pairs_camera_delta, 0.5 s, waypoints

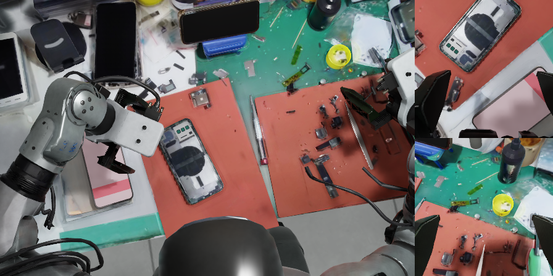R 250 -93 798, -45 -53 72, 85 -51 16, 82. L -105 10 814, 42 35 84, -40 90 -17, 82. Camera 910, 0 -17 -99

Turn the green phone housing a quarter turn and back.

L: position x=+62 y=+8 z=+29 rotation rx=+7.0 ry=-1.5 rz=+36.3
